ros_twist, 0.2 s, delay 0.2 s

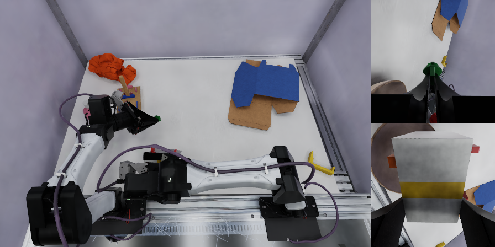R 98 112 176, 58 23 -78, 81 -13 57, 70. L 278 170 175, 56 -69 -46, 23 -41 89, 5. Camera -137 47 855, 50 1 -86, -1 -100 -2

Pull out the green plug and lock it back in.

right_twist: {linear: {x: -0.001, y: -0.002, z: 0.002}, angular: {x: 0.00, y: 0.07, z: 0.00}}
right_gripper: {position: 0.028}
left_twist: {linear: {x: 0.000, y: 0.000, z: 0.000}, angular: {x: 0.00, y: 0.00, z: 0.00}}
left_gripper: {position: 0.000}
